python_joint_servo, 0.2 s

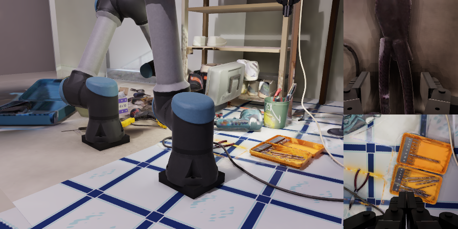R joints -203 -98 78 -73 -88 -38, 444 -261 496, 5 2 -100, 26 -97 -1, 1. L joints -168 -58 109 -153 -91 5, 583 487 22, 21 3 -98, 12 -99 -1, 46. Camera -586 -743 414, 68 69 -26, 71 -70 0
right.servo_j([-3.543, -1.711, 1.366, -1.268, -1.528, -0.660])
right.gripper.move(0.001)
left.servo_j([-2.932, -1.007, 1.894, -2.668, -1.586, 0.092])
left.gripper.move(0.046)

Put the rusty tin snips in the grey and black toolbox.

right.gripper.move(0.000)
left.servo_j([-2.932, -1.001, 1.895, -2.674, -1.586, 0.091])
left.gripper.move(0.047)
